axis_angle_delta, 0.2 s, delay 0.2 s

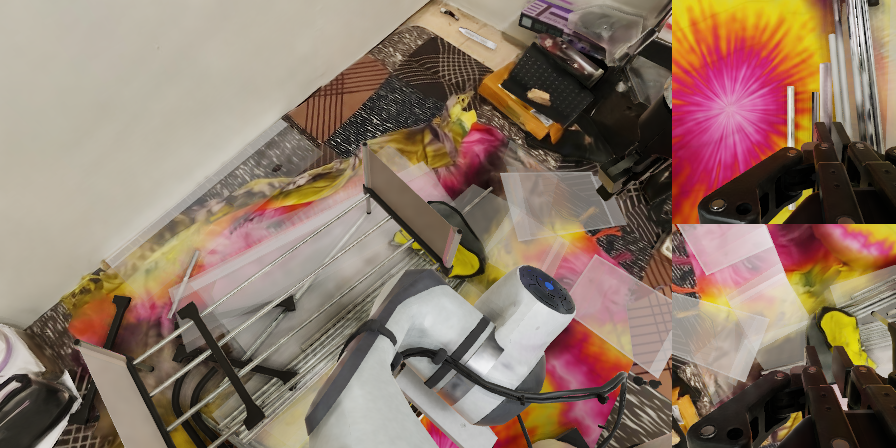R 346 -467 381, -1 -1 -100, 1 100 -1, 16. L 219 -125 135, -15 38 -91, 93 36 -1, 7. Camera 242 11 890, 40 -20 -90, -44 -90 0

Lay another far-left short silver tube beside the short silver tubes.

right position: 0.0 0.0 0.0; gripper: 1.6
left position: -3.3 -2.5 -4.8; rotation: -0.81 -0.49 0.32 1.3; gripper: 0.0
